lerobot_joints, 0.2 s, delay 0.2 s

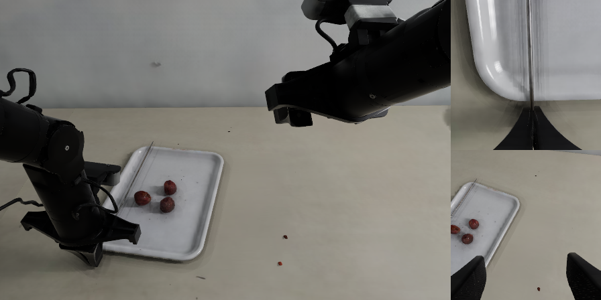R joints 23 78 -58 -8 30 22, 336 -120 246, 64 30 -70, 30 -95 -12, 65. L joints -25 110 -57 -1 42 -13, 292 181 18, 0 1 -100, -16 -99 -1, 2. Camera 1 -18 459, 77 -1 -63, -2 -100 -1
{"right_j1.pos": 23.5, "right_j2.pos": 78.4, "right_j3.pos": -58.1, "right_j4.pos": -8.5, "right_j5.pos": 30.3, "right_j6.pos": 21.9, "right_grip.pos": 66, "left_j1.pos": -24.7, "left_j2.pos": 109.9, "left_j3.pos": -56.6, "left_j4.pos": -1.1, "left_j5.pos": 41.5, "left_j6.pos": -12.6, "left_grip.pos": 2}

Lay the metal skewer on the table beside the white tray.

{"right_j1.pos": 32.7, "right_j2.pos": 105.3, "right_j3.pos": -79.3, "right_j4.pos": -12.0, "right_j5.pos": 36.4, "right_j6.pos": 28.4, "right_grip.pos": 54, "left_j1.pos": -20.2, "left_j2.pos": 106.2, "left_j3.pos": -59.3, "left_j4.pos": -1.0, "left_j5.pos": 47.8, "left_j6.pos": -10.1, "left_grip.pos": 0}
